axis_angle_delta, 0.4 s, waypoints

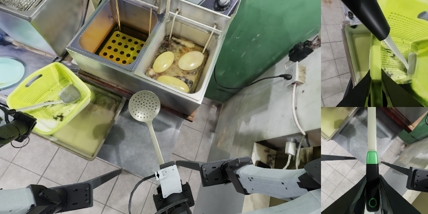R 4 -62 257, 39 4 -92, 17 -98 3, 26. L 302 452 137, 49 13 -86, 71 -63 31, 12. Camera 88 -12 801, 30 -11 -95, -14 -99 7

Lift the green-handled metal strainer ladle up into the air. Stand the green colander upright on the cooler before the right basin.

right position: 0.1 -0.2 1.0; rotation: 0.94 -0.19 -0.30 0.7; gripper: 0.0
left position: 0.0 0.0 0.0; rotation: -0.66 0.47 0.58 0.1; gripper: 0.0
